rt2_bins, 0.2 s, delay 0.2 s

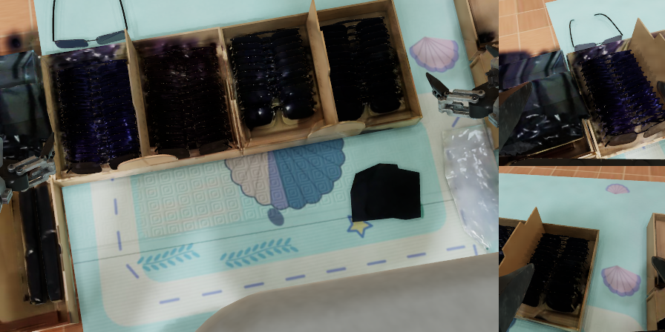R 419 -323 217, 79 23 -57, 27 -96 -1, 101. L 421 335 209, 78 -21 -58, -27 -96 -2, 101. Camera 103 43 1171, 21 -3 -98, -16 -99 0

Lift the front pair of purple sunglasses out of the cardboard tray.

0 117 150 127 126 132 142 17 128 126 123 130 134 113 25
